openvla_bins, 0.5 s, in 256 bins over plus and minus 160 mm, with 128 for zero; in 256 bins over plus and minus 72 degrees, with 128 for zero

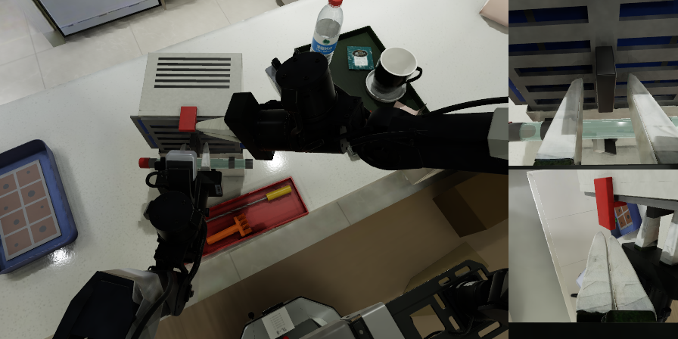R -75 -63 490, -87 -7 49, 41 45 80, 0. L -108 -34 582, 1 -84 54, 100 1 0, 33. Camera 717, 0 -38 -93

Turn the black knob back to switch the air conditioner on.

175 134 99 127 128 127 0 126 152 119 127 130 125 88
